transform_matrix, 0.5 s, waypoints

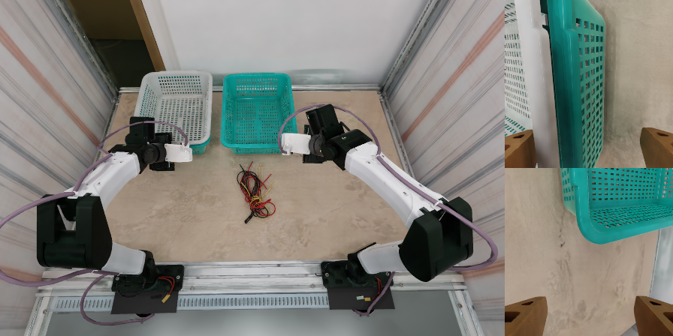R 354 -179 171, 60 9 -79, 80 -4 60, 55. L 379 264 105, 58 -14 -80, -81 -2 -58, 65. Camera -114 -1 851, 49 0 -87, -2 -100 -1
right matrix: -0.024 0.797 0.603 0.354 0.996 -0.036 0.086 -0.179 0.090 0.603 -0.793 0.171; gripper: 0.055
left matrix: -0.063 -0.814 0.578 0.379 -0.990 -0.020 -0.137 0.264 0.123 -0.581 -0.804 0.105; gripper: 0.065

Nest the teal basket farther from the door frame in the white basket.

right matrix: -0.063 0.803 0.593 0.344 0.993 -0.011 0.121 -0.293 0.103 0.596 -0.796 0.179; gripper: 0.056
left matrix: 0.021 -0.905 0.425 0.357 -0.990 -0.079 -0.118 0.185 0.140 -0.418 -0.897 0.195
